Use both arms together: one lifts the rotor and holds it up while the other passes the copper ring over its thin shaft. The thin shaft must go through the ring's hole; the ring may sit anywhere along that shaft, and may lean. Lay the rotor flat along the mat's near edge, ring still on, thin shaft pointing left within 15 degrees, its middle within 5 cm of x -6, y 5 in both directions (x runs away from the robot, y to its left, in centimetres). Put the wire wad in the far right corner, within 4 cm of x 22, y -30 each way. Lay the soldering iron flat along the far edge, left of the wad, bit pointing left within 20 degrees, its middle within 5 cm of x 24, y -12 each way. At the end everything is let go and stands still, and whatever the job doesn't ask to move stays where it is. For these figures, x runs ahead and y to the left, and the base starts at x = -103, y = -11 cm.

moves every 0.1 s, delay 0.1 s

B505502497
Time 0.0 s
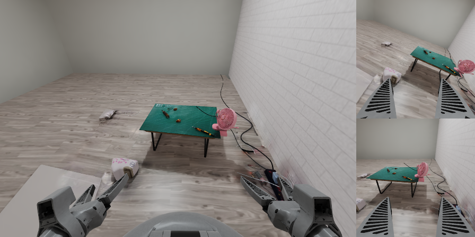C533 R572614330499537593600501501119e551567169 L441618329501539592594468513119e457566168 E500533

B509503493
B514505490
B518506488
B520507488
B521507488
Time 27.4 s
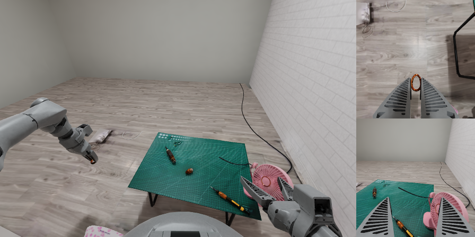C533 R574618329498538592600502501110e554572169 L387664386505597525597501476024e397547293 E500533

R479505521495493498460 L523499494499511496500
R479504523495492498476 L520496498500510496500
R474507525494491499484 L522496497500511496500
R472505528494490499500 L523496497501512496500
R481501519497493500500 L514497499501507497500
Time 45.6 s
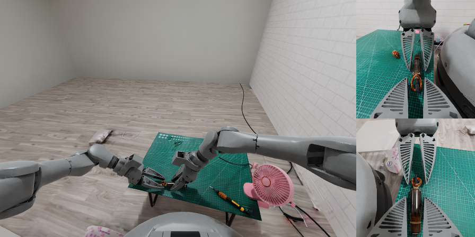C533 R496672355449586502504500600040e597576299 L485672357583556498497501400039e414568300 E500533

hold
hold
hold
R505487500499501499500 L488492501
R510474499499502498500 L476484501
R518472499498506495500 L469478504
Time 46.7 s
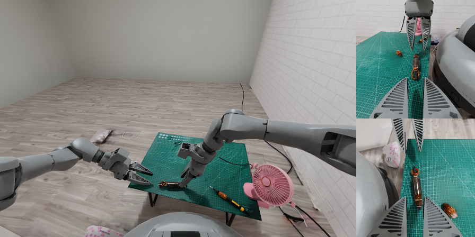C533 R509661352462592502518505598041e602569301 L470663357583556498497501400040e407562297 E500533

R535495492498509493500 L501498502
R537498490498509492500 L501498502
R536500487497509492500 L501498502e503496505
R536500487497510492500 L501498501e504496506
R537501486497510492500 L500497505
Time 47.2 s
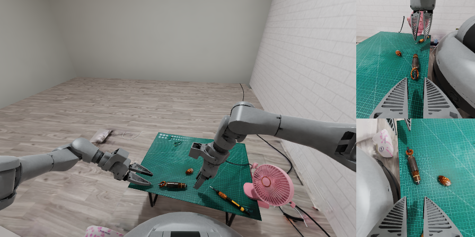C533 R525658349473596504532505595041e606567299 L471663356583556498497500400040e407562298 E500533

R537502486497509492500e514479500
R538497494500510492500 L499502498
R537493500502510493500 L499503497
R538497494500509492500
R537498492499509493500e513484495
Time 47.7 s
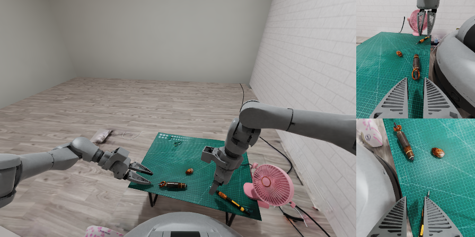C533 R544659341488599504550502587041e612561297 L470662357583556498497501400040e408561299 E500533

R533498495501508494500
R527498497501506496500
R521500494500504497500
R515500495500503497500e507485498
R511503496500503497500e504484502 Le504497505
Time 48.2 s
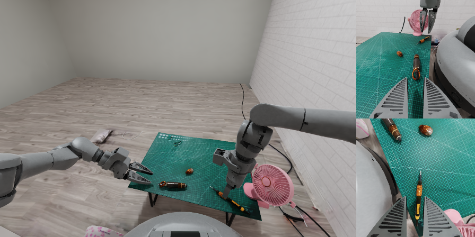C533 R558659337498600504559498581041e617556294 L470662358583556498497501400040e408561299 E500533

R506499506502504498500 Le504497505
R506502503501504498500 L500496504
R505505499500503498500
R503504498e501488503 L499504496
R502503498500502499500e501484504 L499503498
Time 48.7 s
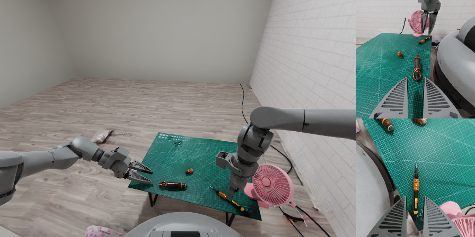C533 R562662336503600505563495578041e618553294 L471662358583556498497502400040e409560300 E500533

R500497507
R501499504501501499500
R503503499500502499500
R501502499e500490503
Re500490503
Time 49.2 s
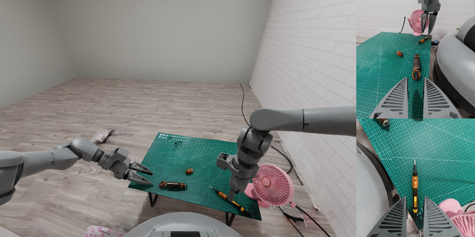C533 R564663336505600505565493576041e618549295 L470662358583556498497501400040e409560300 E500533

R496496505
R497499502
R498500500
hold
hold
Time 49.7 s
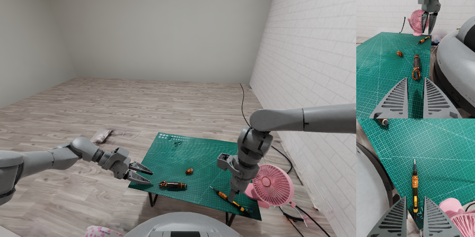C533 R564663336504600505565493576041e618547296 L470662358583556498497501400040e409560300 E500533

hold
R499509501
R499516502500499500500
R499518500
R500514498499498500500
R500512498e498497503
R501511497e498495504
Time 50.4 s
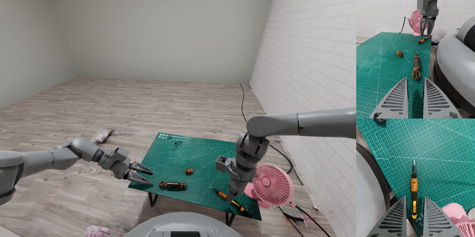C533 R564669337504600505564493577041e617549297 L470662358583556498497501400040e409560300 E500533

R500506504
R500505503
R501506499
R502506497
R502506497
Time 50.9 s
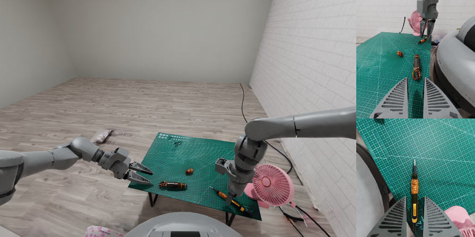C533 R564671338504600506563493577041e616548298 L470662358583556498497501400040e409560300 E500533

R501507497e499497502
R501507497e499496503
R500501502
hold
R502501499
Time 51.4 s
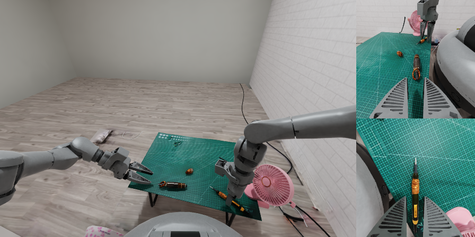C533 R564673338504600505563493577041e616548298 L470662358583556498497501400040e409560300 E500533

R502501499
R501501499
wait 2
R501501500500500500493
R501500500500500500493
R500500500500500500486
R500500499500501500486
R500500499500501500486
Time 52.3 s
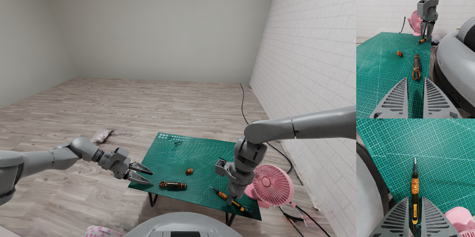C533 R564674338504600505563493577025e616548298 L470662358583556498497501400040e409560300 E500533

R500501499500500500488
R500501499500500500490
R500500499500500500491
R500500500500500500495
R500501500500500500495
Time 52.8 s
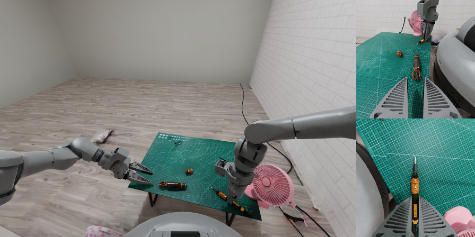C533 R564674337504600505564493577013e616547298 L470662358583556498497501400040e409560300 E500533

R500501500500500500495
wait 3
R500486500
R499472500501499500490
R486462506504495499490
R472460513507492498490
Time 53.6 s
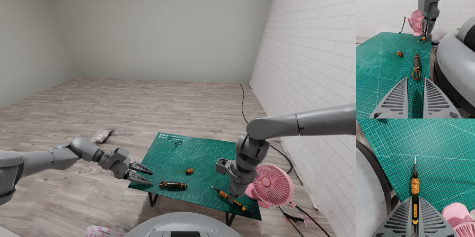C533 R563668337504600506563492577013e616545298 L470662358583556498497501400040e409560300 E500533

R464474515506492499490
R463488516505494499490
R463495515504495499490
R466498519504494499490
R469500524504494499490
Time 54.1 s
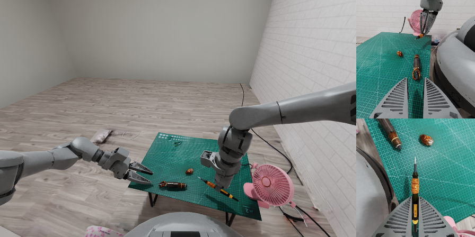C533 R548659344506599515554484583013e607541306 L470662358583556498497501400040e409560300 E500533

R472501526505494499490
R479501529504494499490
R486502533504494499490
R492501534504495499490
R496502533503495499490e484495508
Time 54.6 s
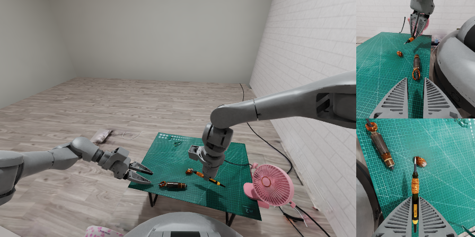C533 R539660359506597524546476586013e596542313 L470662358583556498497501400040e409560300 E500533

R499501535503495498490e485494507
R500499538504495498490
R500499537503496499490
R501501536503496499490
R501500536504496498490
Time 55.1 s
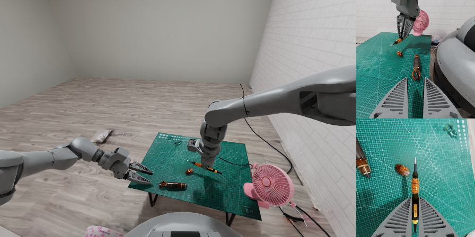C533 R540662377507595530538470587013e590542315 L470662358583556498497501400040e409560300 E500533

R501500536503496498490
R500501537503495498490
R500500536504495498490
R500501535504496499490
R501502536503496499490
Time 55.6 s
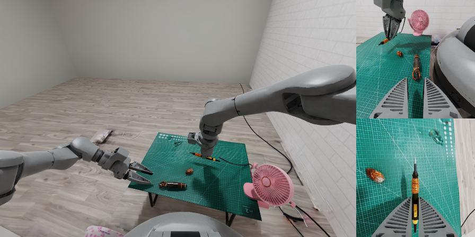C533 R541662395508593537530463588013e583543317 L470662358583556498497501400040e409560300 E500533

R501503535502496498490
R499504535503496498490e481518501
R499506533503496498490e481521499
R499509527502497499490
R498506518
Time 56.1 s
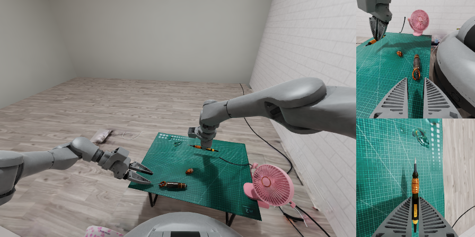C533 R543664413509590542523457587013e576549317 L470662358583556498497501400040e409560300 E500533

R498510512501498499490
R498513510
R498514507501498499490
R498511506
R499509505
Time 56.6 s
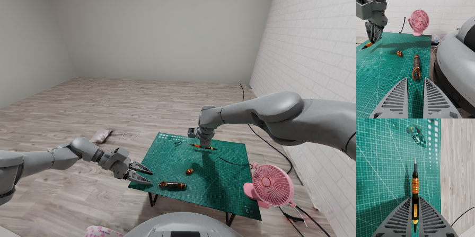C533 R544668420509589545520454587013e569556316 L471662358583556498497501400040e409560300 E500533

R499507503500498500490
R498506502
R499505502500499499490
R499505502
R498506502
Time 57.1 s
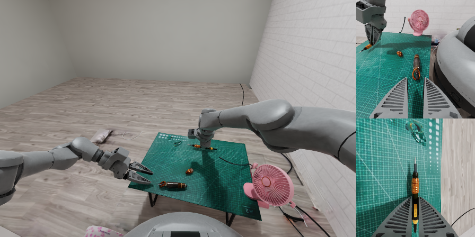C533 R544671422509589545518454587013e567560315 L471662358583556498497501400040e409560300 E500533

R499505502501499500490
R498504501
hold
hold
hold
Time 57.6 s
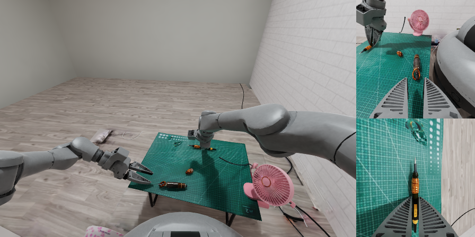C533 R544673423509588546517453586013e565562314 L471662358583556498497501400040e409560300 E500533

hold
R499498499499500500531
R499495499500500500531
R499482497499498499524
R500472492498498498500
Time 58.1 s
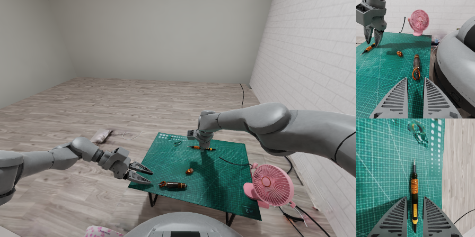C533 R542672422508589546516454587040e566560315 L471662358583556498497501400040e409560300 E500533

R499470488495493496500
R496474485492488494500
R490479481491485494500
R484482477491484495500
R481487473491485495500
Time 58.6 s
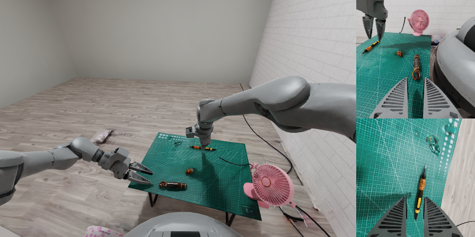C533 R540662412508593535496465594042e571546318 L471662358583556498497501400040e409560300 E500533

R480490472492486496500
R484494478495490497500e501490501
R485495478494489497500e501492501
R484497472492487497500
R487497482494491499500
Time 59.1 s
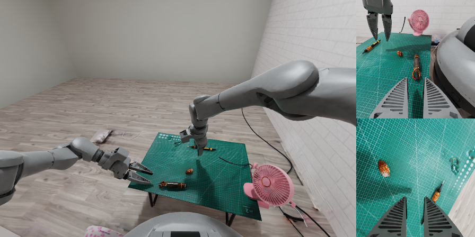C533 R532659398508597524473479594042e571539319 L470662358583556498497501400040e409560300 E500533

R487497482495491499500
R485497476494489498500
R484497475494489498500
R486498479495490499500
R488500481495491499500
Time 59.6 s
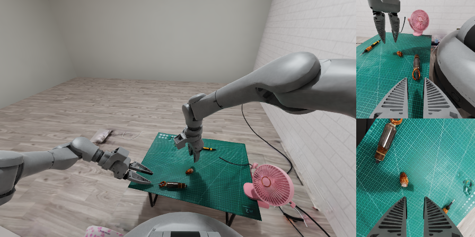C533 R524659386507599515456490589042e569535320 L470662358583556498497501400040e409560300 E500533

R490501483495492499500
R492500487496493499500
R495499493498496499500
R497502496499496500500
R498504497498496500500e501508500
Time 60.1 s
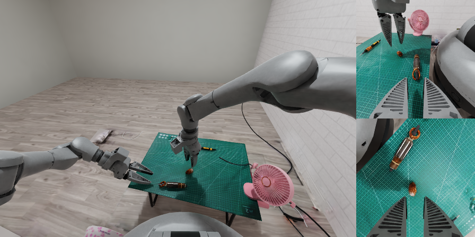C533 R520660379507599509446496584042e568534320 L470662358583556498497501400040e409560300 E500533

R498505496498496500500e501509500
R496505496498498500500
R497504496498498500500
R495504497498497501500
R495504496498497501500
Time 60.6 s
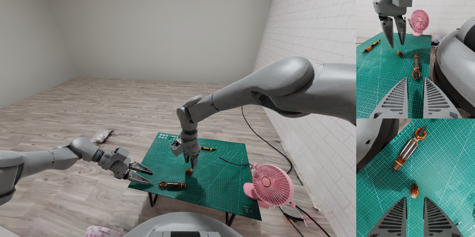C533 R520662378507600506441499581042e567537320 L470662358583556498497501400040e409560300 E500533

R496504496499497500500
R497502498
R498501499
hold
hold
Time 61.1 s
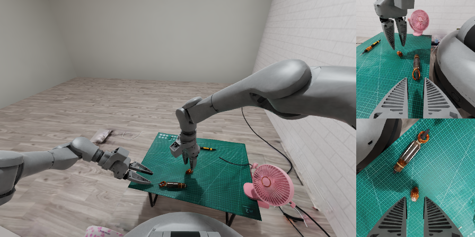C533 R519663377507600505438500579042e567539320 L470662358583556498497501400040e409560300 E500533

hold
R500509500
R501516500
R501519499
R501515499
R501512499
R501510500
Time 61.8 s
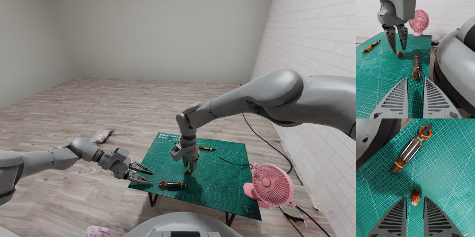C533 R519669376507600505438500579042e566543319 L470662358583556498497501400040e409560300 E500533

R501509501
R501507501
R500506501
R500504501
R500504501
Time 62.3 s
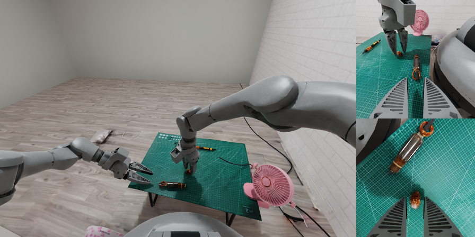C533 R519672376507600505438500579042e565546319 L470662358583556498497501400040e409560300 E500533

R501505501
R501506501
R501504501
hold
hold
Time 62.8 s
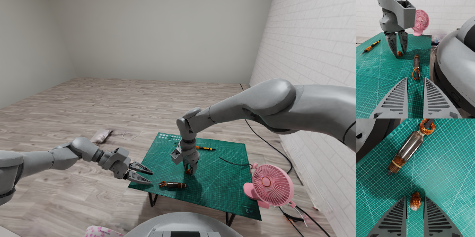C533 R519674376507600505438500579042e565547318 L470662358583556498497501400040e409560300 E500533

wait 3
R500500500500501500495
R500500500500501500495
R500500500500500500490
R500500500499500500490
R499500500499500500490
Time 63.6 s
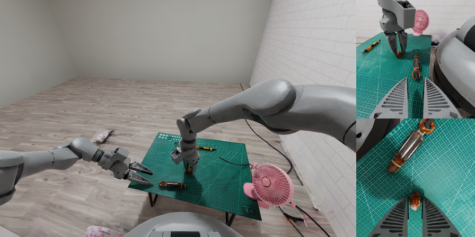C533 R520674377507600505438500579034e565548318 L470662358583556498497501400040e409560300 E500533

R499500498500500500490
R499500498500500500490
R501498502500501500490
R501499503500501500492
R499500499500500501493
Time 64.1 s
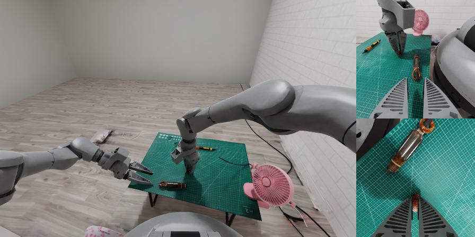C533 R520674377507600505439500579013e565548318 L470662358583556498497501400040e409560300 E500533

R498501497499500501495
R499500500500500500495
R499500501500500500505
R498501499
hold
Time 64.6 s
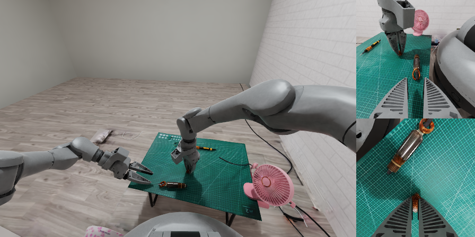C533 R520674377507600505439500579013e565547318 L470662358583556498497501400040e409560300 E500533

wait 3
R503486501501498500500
R505472503502496499500
R518471517505495498500
R528479525506493498500
R533486525505492498500
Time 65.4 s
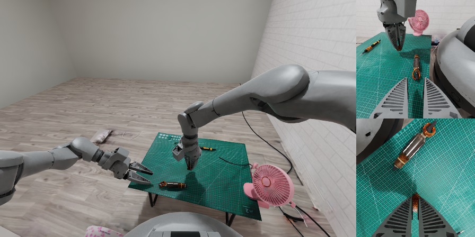C533 R521667377507599507435499576013e568540319 L470662358583556498497501400040e409560300 E500533

R532491524505493498500
R533496525505494498500
R534498524504494498500e517504498
R523499516502497498500e511505498
R522502513502497498500
